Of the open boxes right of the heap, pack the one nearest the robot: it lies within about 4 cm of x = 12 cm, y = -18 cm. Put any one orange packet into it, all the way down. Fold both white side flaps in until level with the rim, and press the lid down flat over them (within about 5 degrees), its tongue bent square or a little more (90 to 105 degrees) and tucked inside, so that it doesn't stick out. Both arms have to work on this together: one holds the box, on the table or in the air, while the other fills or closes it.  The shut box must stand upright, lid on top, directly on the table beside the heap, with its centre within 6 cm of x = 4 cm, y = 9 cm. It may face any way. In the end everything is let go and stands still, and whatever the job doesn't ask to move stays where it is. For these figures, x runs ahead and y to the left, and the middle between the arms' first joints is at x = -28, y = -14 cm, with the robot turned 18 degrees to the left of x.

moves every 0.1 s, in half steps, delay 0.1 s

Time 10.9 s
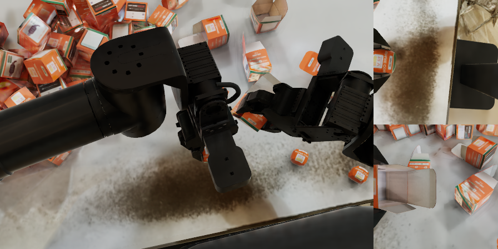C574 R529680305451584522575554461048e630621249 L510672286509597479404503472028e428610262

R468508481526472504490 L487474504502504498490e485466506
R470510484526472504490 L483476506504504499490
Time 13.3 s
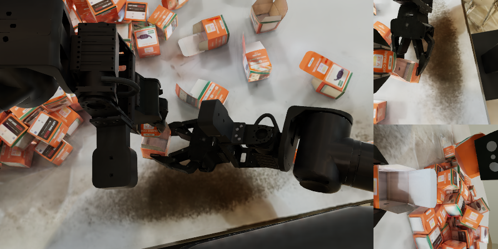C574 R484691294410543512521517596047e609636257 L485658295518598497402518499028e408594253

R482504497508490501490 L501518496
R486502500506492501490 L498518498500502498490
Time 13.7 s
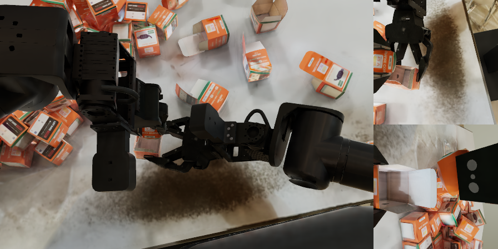C574 R480692294409541508513510599047e605637258 L485662295520598498402520501028e408596252

R486504498508492501490 L498516498502504498490
R488504498508492501490 L498514498
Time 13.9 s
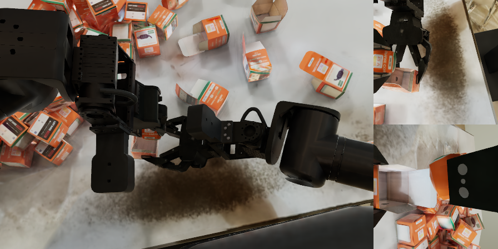C574 R479692294409540506510507599047e604638258 L485663295520598498402520502028e407597252

R486504496508492501490 L499514496
R486504498506492501490 L499514496500502500490
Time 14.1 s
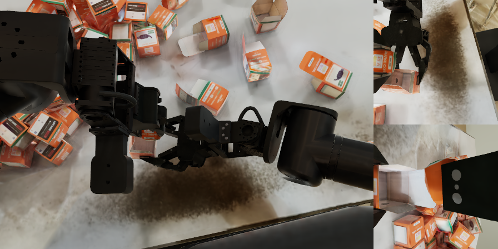C574 R478693295408540505507504600047e603638259 L485664295520598499402520503028e407597252

R490502497504494501490 L498512498
R496500499 L500508498
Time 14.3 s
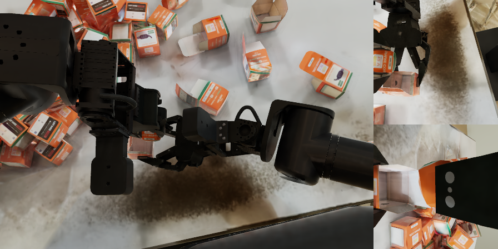C574 R477693294408540504505503600047e602638259 L485665295520598499402520503028e407597252

R499500496 L500506498
R499502496 L501504496
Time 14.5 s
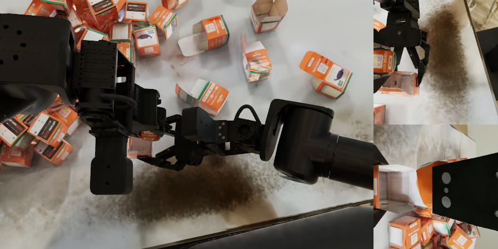C574 R477693295408539503505502600047e601638260 L485665295520598499402520503028e407597252

R499502496 L501504496
L500504498
hold
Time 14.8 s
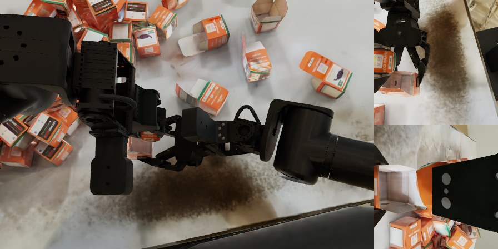C574 R477693294408540503504502600047e601638260 L485665294520598499402520503028e407598252

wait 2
L504512499500502486490
L508524497502504472490
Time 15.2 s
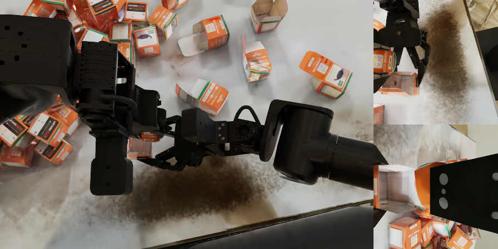C574 R477693294408540503504502600047e601638260 L485666294523597499403523504028e407598251

L506530499499500476490
L510530499498498484490
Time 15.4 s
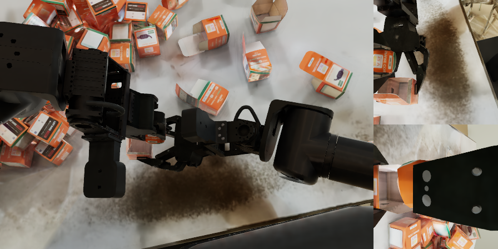C574 R477693294408540503504502600047e601638260 L486669294532595499405532506028e406600249

L512528500499500492490
L510528499
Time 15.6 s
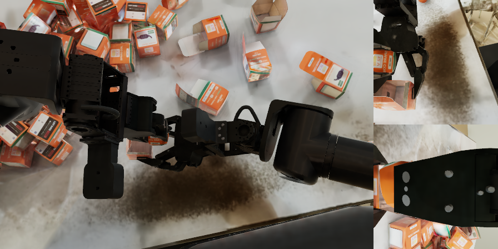C574 R477693294408540503504502600047e601638260 L487672294537593499407537505028e406602248

L502520500499500504490
L490516501501498508490
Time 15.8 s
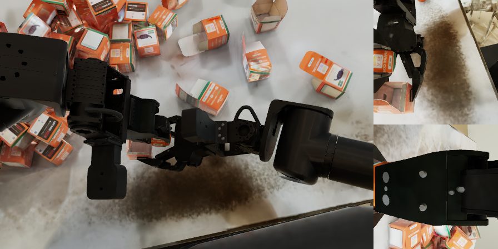C574 R477693294408540503504502600047e601638260 L488674294537593499407537506028e407603249

L482508501502498516490
L478504501501500522490
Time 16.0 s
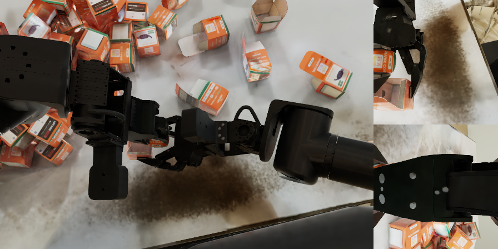C574 R477693294408540503504502600047e601638260 L487676294533595499406533505028e407603249

L477500503502500527490
L475500505502500531490
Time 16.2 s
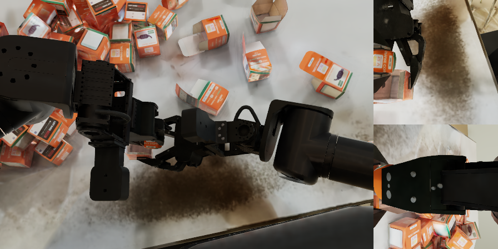C574 R477693294408540503504502600047e601638260 L484677294524597499403524505028e408603250

L477506503502500529490
L477512503502500527490e516508512
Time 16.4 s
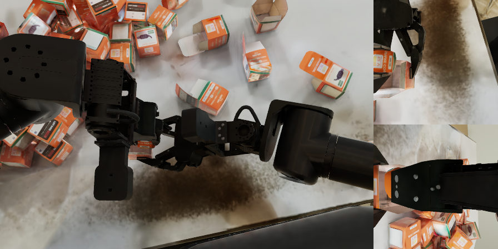C574 R477693294408540503504502600047e601638260 L481677294513599500401513505028e409602252

L486522502501500518490
L498528500501500510490
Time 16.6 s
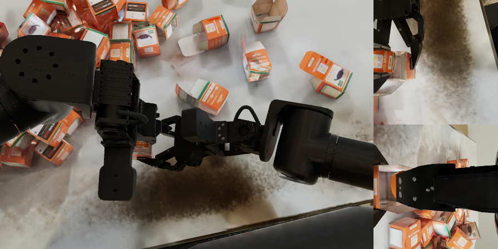C574 R477693294408540503504502600047e601638260 L479679294504600501400504505028e411603253

L498528502
L500526500
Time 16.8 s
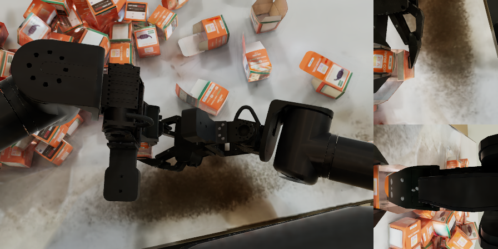C574 R477693294408540503504502600047e601638260 L479681295501600501400501505028e412604253

L500518500
L500512498
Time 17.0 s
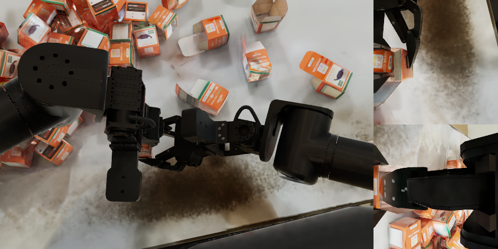C574 R477693294408540503504502600047e601638260 L478684295500600501400500505028e413605254

L500504500500500498514
L502502500
